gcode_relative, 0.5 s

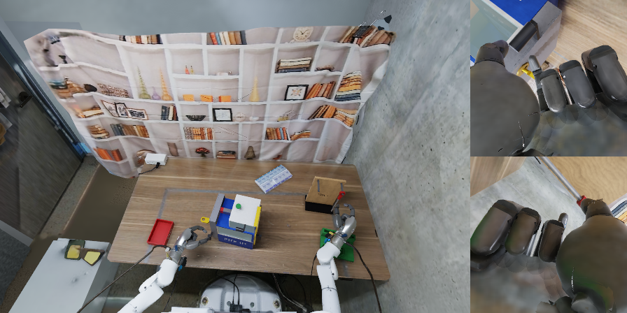R 587 -510 187, 99 11 -9, -11 99 1, 26, tips -54 -138 237, -51 -172 236, -21 -135 138, -1 -137 134, 13 -143 127. L 418 187 147, 23 -86 -46, 86 40 -32, 34, tips -64 144 219, -65 187 218, -33 154 123, -15 157 118, 1 164 112. Camera -62 9 1343, 64 3 -77, 4 -100 -1

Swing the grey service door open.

T1 G91 G1 X0.0 Y0.0 Z0.0 A0.0 B0.0 C0.0 S27.6
T2 G91 G1 X5.9 Y-14.4 Z-8.6 A0.0 B-0.1 C0.0 S0.0
T2 M100 (thumb) 5.5 10.2 -4.1
T2 M100 (index) 3.3 -6.8 -2.2
